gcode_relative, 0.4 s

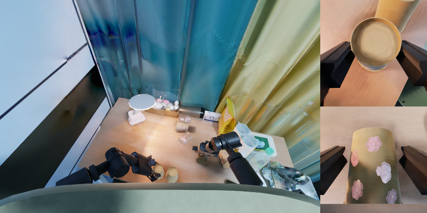R 536 -276 33, 32 -11 -94, -31 -95 1, 69. L 419 13 68, 12 -50 -86, -96 -27 2, 55. Base. Camera 119 1 935, 66 -1 -75, 0 -100 1

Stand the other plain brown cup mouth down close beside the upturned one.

T1 G91 G1 X3.0 Y0.9 Z-6.1 A0.0 B0.0 C0.4 S63.2
T2 G91 G1 X-0.4 Y0.2 Z-0.7 A0.1 B-0.1 C0.2 S71.9
